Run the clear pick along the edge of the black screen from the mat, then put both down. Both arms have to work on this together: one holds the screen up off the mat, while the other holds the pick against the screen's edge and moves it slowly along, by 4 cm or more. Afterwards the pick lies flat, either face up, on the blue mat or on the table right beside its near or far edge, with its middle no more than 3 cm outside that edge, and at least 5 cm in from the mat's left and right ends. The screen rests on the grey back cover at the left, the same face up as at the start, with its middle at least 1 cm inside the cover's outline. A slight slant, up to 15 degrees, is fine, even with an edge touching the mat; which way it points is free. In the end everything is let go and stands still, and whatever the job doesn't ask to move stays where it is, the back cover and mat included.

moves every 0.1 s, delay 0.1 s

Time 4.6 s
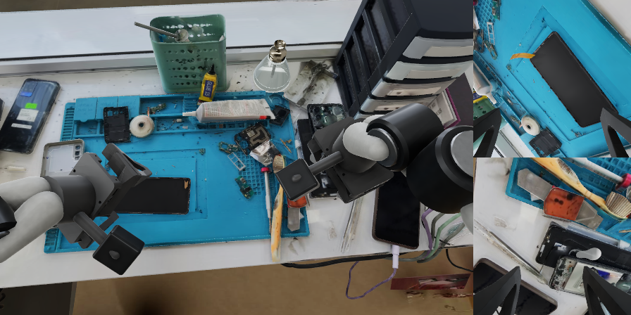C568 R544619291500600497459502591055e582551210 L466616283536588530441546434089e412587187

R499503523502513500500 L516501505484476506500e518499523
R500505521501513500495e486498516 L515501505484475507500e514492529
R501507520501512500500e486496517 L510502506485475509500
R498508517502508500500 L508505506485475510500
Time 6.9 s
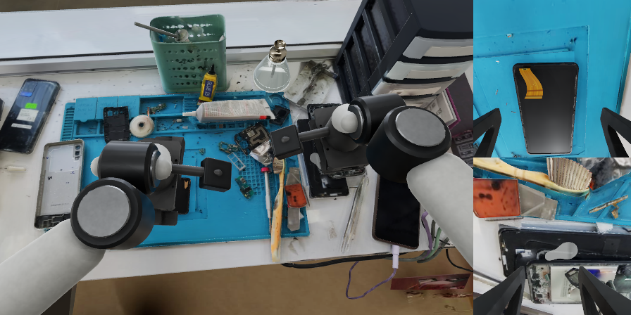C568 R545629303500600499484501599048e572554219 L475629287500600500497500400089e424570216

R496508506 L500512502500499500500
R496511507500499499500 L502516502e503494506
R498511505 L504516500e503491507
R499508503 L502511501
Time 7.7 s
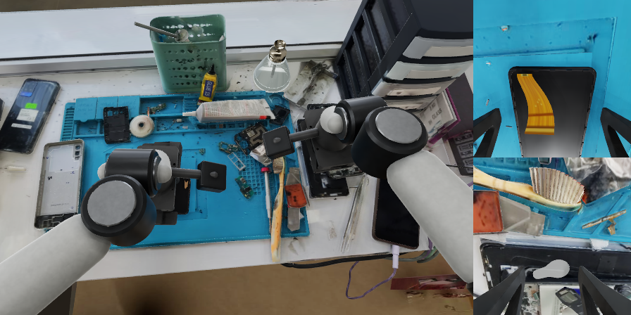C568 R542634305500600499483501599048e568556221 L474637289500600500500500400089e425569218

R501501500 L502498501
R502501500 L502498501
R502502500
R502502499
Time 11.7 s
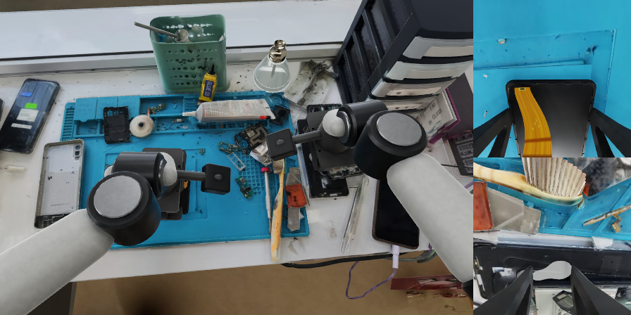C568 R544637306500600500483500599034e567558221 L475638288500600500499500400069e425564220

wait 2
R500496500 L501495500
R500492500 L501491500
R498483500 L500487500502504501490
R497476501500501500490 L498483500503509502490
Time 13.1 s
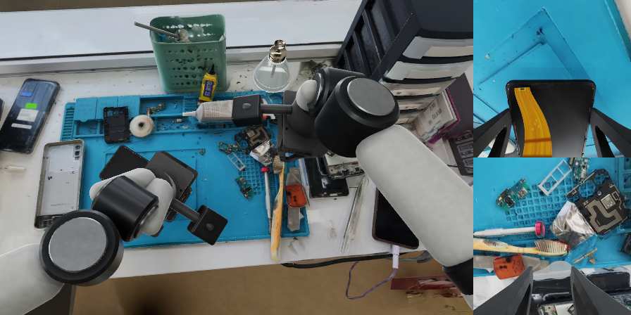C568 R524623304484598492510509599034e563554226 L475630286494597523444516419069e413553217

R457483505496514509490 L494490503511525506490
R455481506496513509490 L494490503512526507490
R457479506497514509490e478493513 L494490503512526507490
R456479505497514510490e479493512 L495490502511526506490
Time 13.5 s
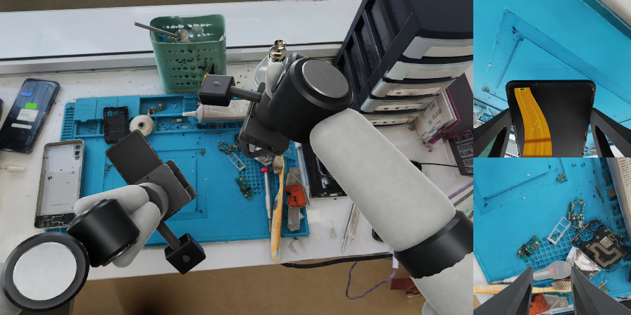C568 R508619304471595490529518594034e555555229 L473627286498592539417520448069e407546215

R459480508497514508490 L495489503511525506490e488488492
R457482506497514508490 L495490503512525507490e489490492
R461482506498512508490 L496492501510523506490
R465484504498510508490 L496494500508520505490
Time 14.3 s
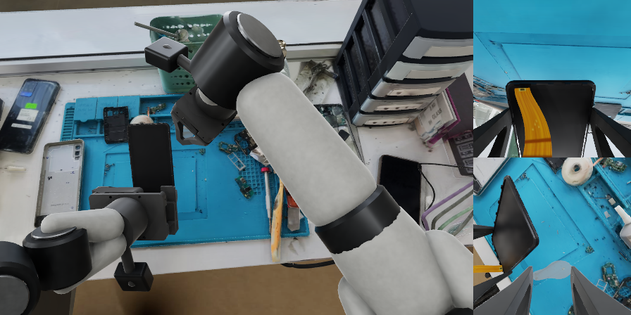C568 R484609305452588493550533580034e541556234 L472623285513582556401514503069e402538211

R499497502 L499498502
R499497502 L499498502
R498497502 L498498503
R498496502 L498499502
R498496501
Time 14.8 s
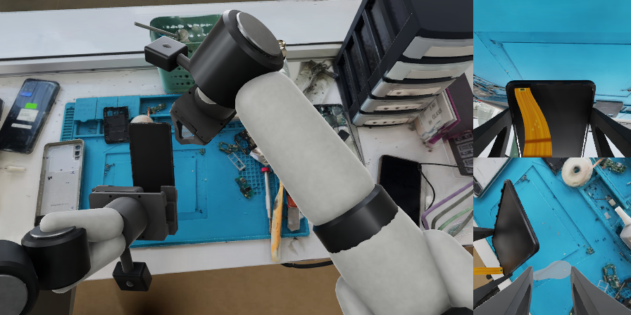C568 R484609305452587494551534579034e541557234 L472622285513582556401513505069e402538211

R499497501
R500498501
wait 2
R498499500
R497498500
R495497500
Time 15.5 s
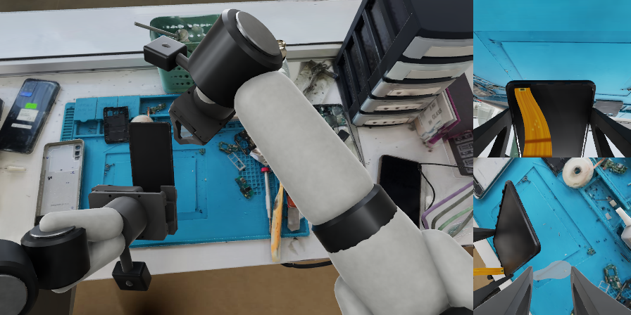C568 R484609305452587493551534579034e540556234 L472622285513582556401513505069e402538211

R495496500500501499490
R495497500
R495498501
R496500500
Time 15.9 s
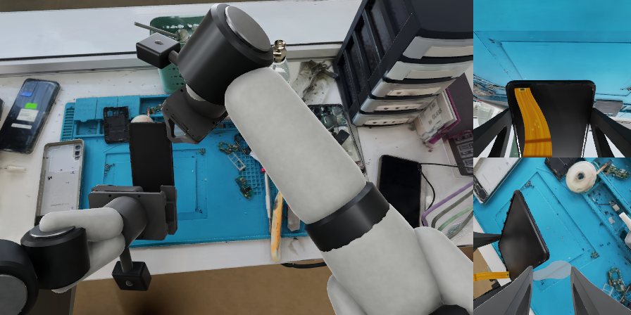C568 R481608305451587494551534579034e539556234 L472622285513582556401513505069e402538211

R497500500
R497500500
R497500500
R497500500
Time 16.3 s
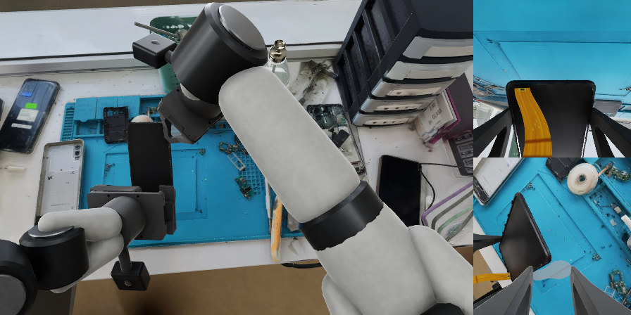C568 R480608305452587494552534578034e538556234 L471622285513582556401512504069e402537211

R498500500
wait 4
R499500499
R499501498
R500502496
R501504494
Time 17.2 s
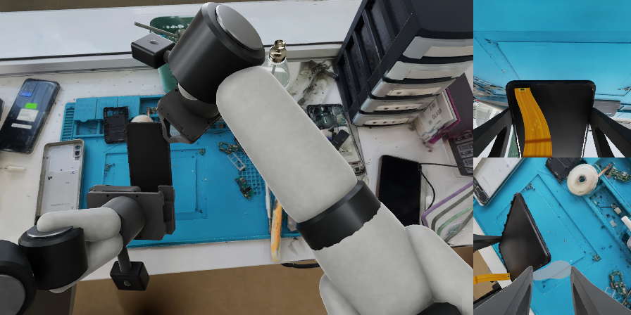C568 R480608305452587494552534578034e538556234 L471622285512582556401512504069e402537211

R501505493
R501509491
R501509490
R500509490
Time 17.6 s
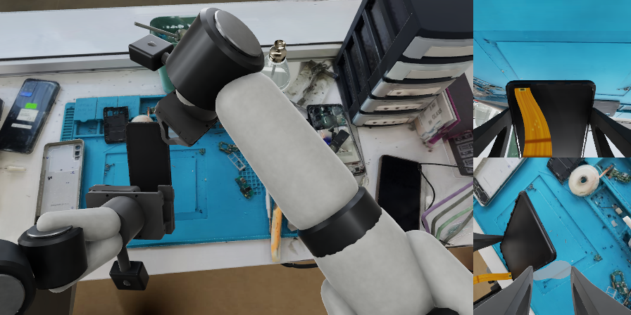C568 R480608304452588496552533579034e539558234 L470622285512582556401512504069e402537211

R501509490
R501509490
R501510489
R501510489
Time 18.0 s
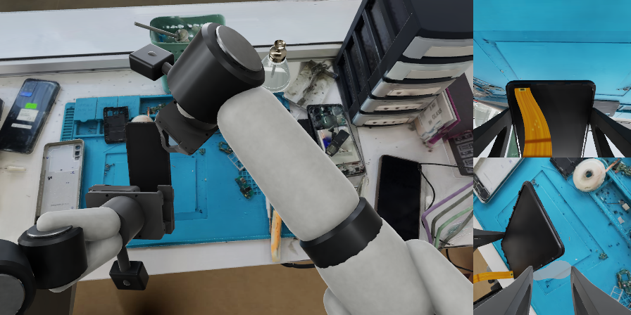C568 R480609301452588496552533579034e540560232 L470622285512582556401512504069e402537211

R501510489
R500509489
R500509490
R500509489
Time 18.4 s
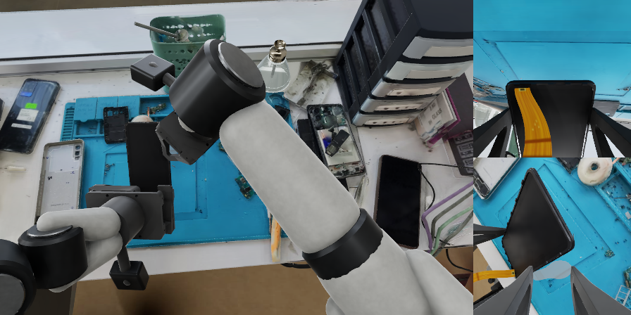C568 R480611299452588496552533579034e541563231 L470622285512582556401512504069e402537211

R500509489
R500509489
R500509489
R500509488
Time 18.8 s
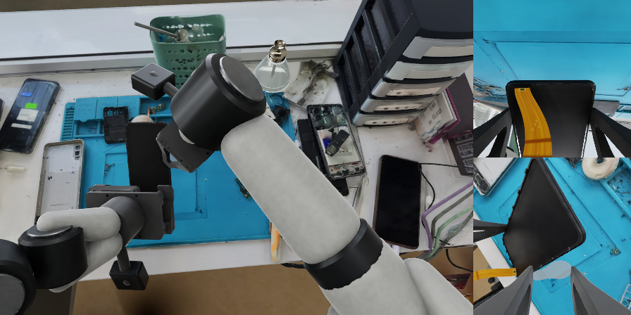C568 R480613297452588496552533579034e543565229 L470622285512582556401512504069e402537211

R500510488e508504495
R500510489e508503496
R500508490
R501506493
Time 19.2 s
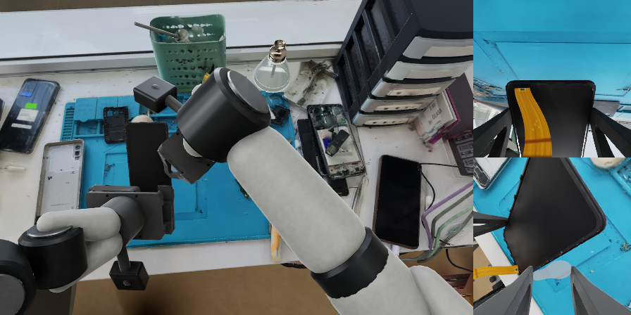C568 R480616294452588495553533578034e544566228 L470622285512582556401512504069e402537211

R500505492
R500506492
R499505494
R499505494
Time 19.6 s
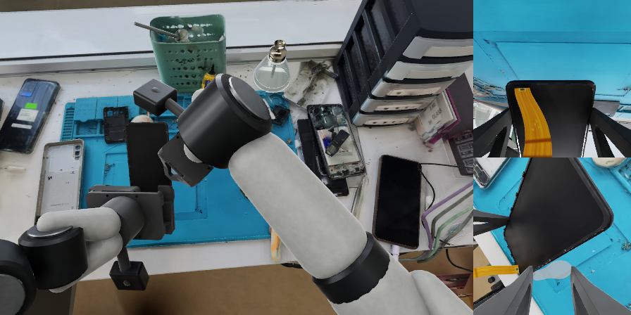C568 R480616293452588496552533579034e545567227 L471622285512582556401512504069e402537211

R500504495
R500504495
R499503496
R499501497
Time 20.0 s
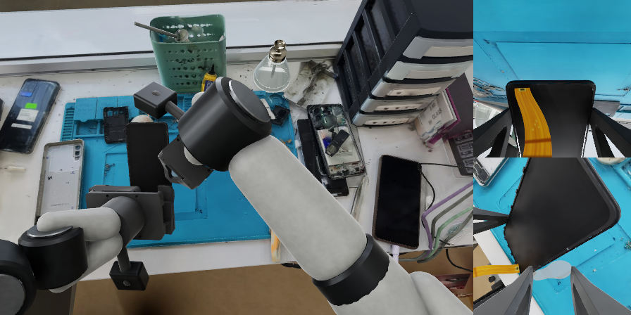C568 R480617292452588495552533579034e545567227 L471622285512582556401512504069e402537211

R500500498
R500500499
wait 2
R504500500 L493500501
R507499500 L487499502
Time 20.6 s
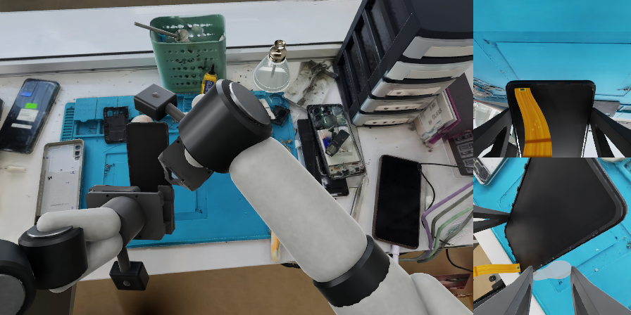C568 R480617291452588495552533579034e546568227 L471622285513582556401512504069e402537211

R512502500501498497490 L472501502496497500490
R515505500502496494490 L458503503492493502490
R512509502503492491490 L451505505486488502490
R507508506505490489490 L449506505482486502490
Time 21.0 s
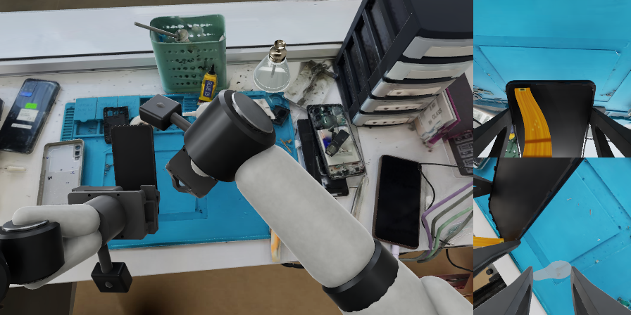C568 R483620289457590493550531581034e548566227 L462623284512586549401513500069e400535209

R504511506505489487490 L451506504480486502490e497500500
R502511506505488487490 L452507503480486503490e499504502
R499510507505487487490 L453510500480485503490
R497508508506487487490 L455514495479486503490
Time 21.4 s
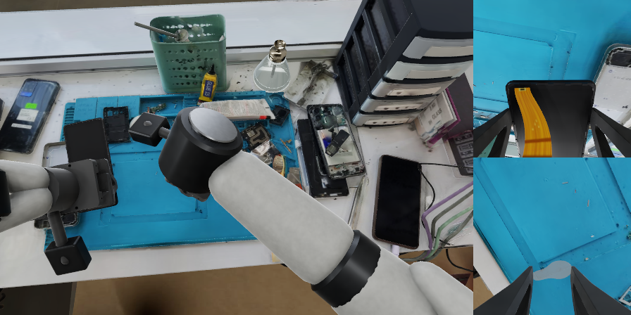C568 R485626289475596493540517590034e545561230 L444624286504596526403510478069e400534210

R497508507506489488490 L467512497482489501490
R497508507505490489490 L472510500486490501490
R498510507504490490490 L483511499491494501490
R498510507504491491490 L491512498495497501490
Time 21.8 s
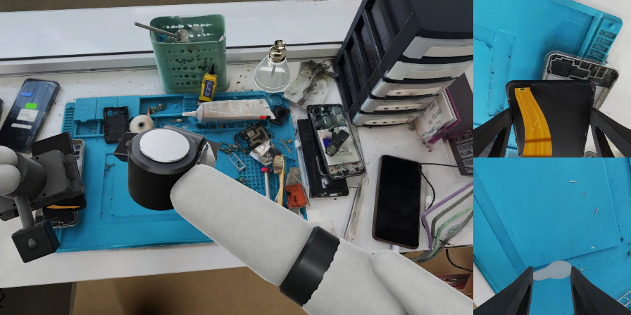C568 R484632290492600496527506596034e539557232 L431629285501600504407502463069e403536214

R498508506503494494490 L496511497497498501490e502512501
R499507505502496496490 L495510498e500511500
R501505506502498498490 L493509498
R501505504 L496508497
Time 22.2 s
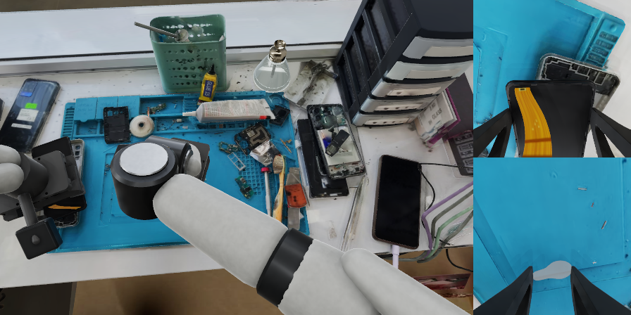C568 R483636290499600498520502598034e535557233 L430632285501600501408501461069e404540215

R500503504 L496505500
R500503504 L494503500
R501500505 L494502500
R501499505 L495502499
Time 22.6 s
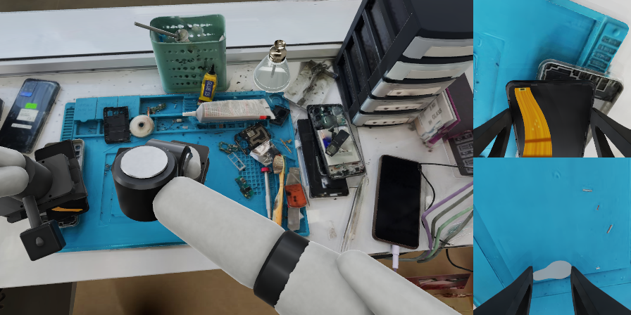C568 R483638290500600498519502598034e534557233 L430634285500600501408501461069e404541215

R501498506 L495502499
R501498506 L495502499
R501498505 L495501500
R501499503 L496501500
R501499503 L498500500
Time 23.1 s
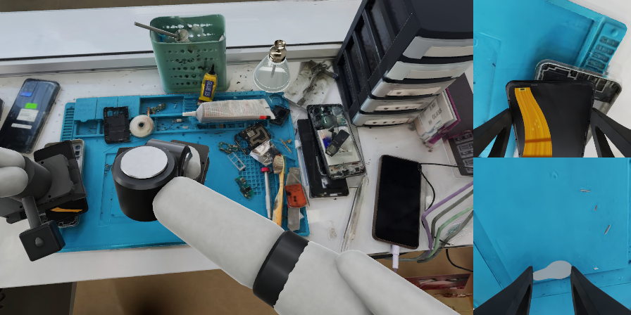C568 R484638291500600499519501598034e534557233 L430634285500600501408500461069e404541215

R500499502
hold
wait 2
R500499501500501500515 L499500500500500500514
R500500500500501500515 L499500500500500500514
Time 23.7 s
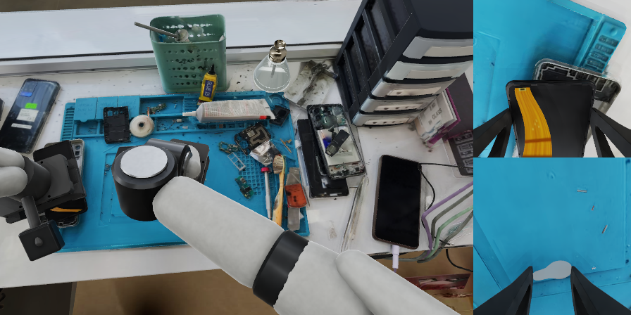C568 R483638291500600499519501598035e534557233 L430634285500600501408500461070e404541215

R500500500500500500511 L499500500500500500511
hold
hold
hold
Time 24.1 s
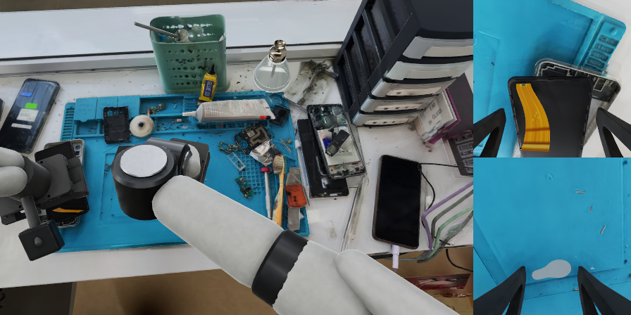C568 R483638291500600499519501598047e534557233 L430634285500600501408500461081e404540215

hold
R501495500 L500495500
R501489500 L500490500
R501478497 L501477497
R505468496 L501466495
R511466492 L500462491
R516467490 L497464486
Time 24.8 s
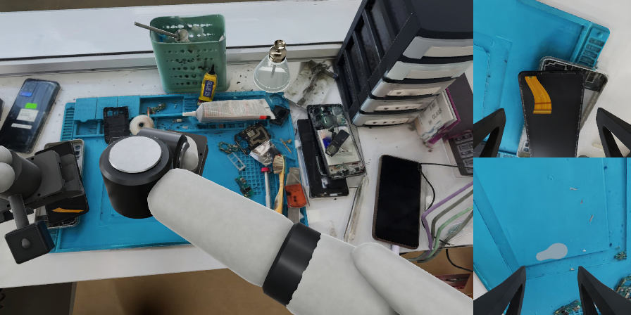C568 R483628291499600500518500598047e538553234 L431625283501600500408501462081e401536213

R516477490 L497474487e486485485
R513485493 L497482492e490492489
R506495494 L499493495
R502499495 L500500495
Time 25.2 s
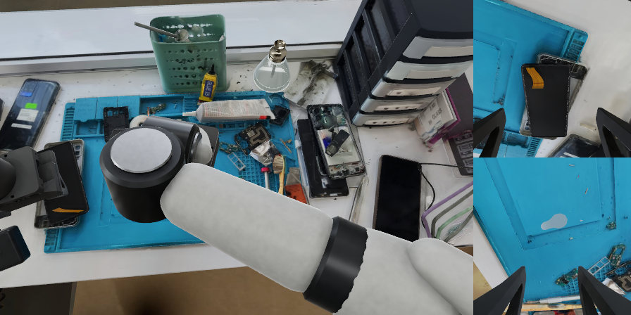C568 R488619289499600501519499598047e544548234 L430615280500600502408501462081e397529208

R501501496 L501501497
R501501496 L502501497
R501501496 L502501498
R501501496 L502501498
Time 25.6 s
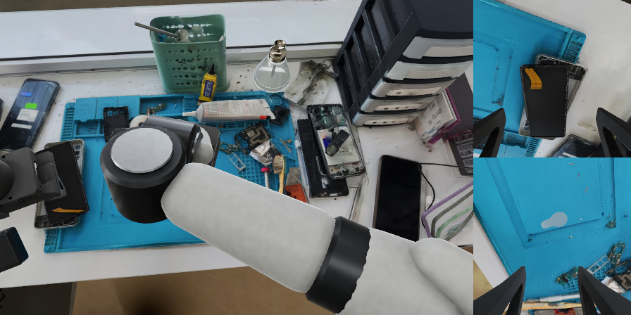C568 R488619289500600501519499598047e545547234 L429615279500600502408501462081e397529207

R501501497 L501500498
hold
hold
hold
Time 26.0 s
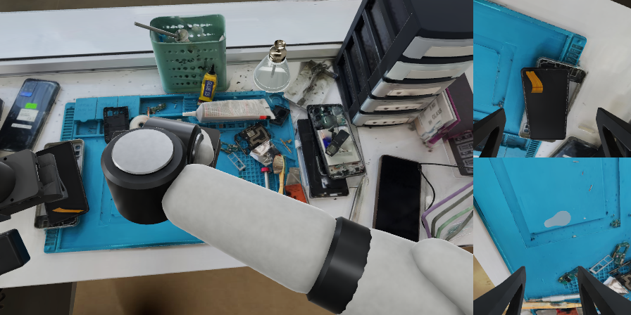C568 R488619288500600500519500598047e545547234 L430616278500600501408501461081e397529207

hold
hold
hold
hold
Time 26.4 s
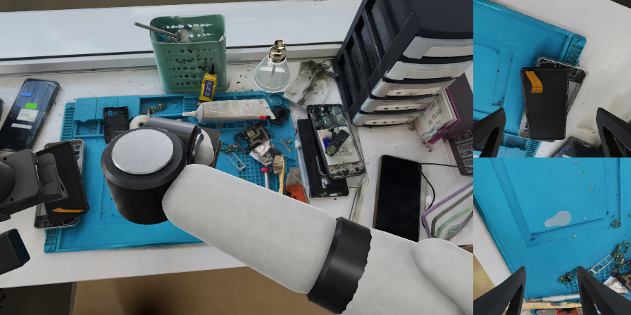C568 R488619288500600500519500598047e545547234 L430616278500600501408501461081e397529207

hold
hold
hold
hold
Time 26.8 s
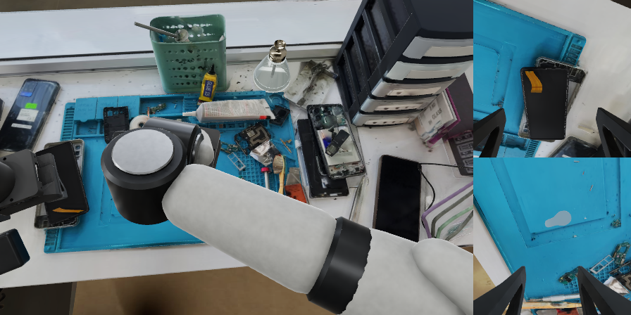C568 R488619288500600500519500598047e545547234 L430616278500600501408501461081e397529207

hold
hold
hold
hold
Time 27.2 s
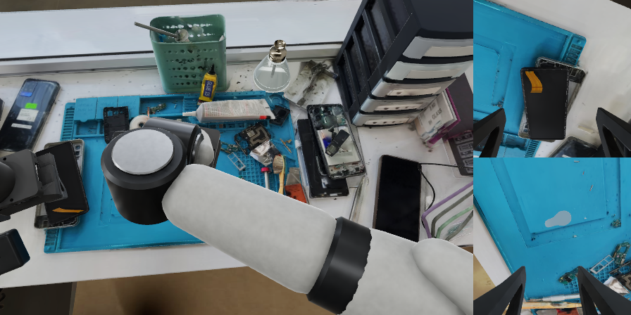C568 R488619288500600500519500598047e545547234 L430616278500600501408501461081e397529207

done
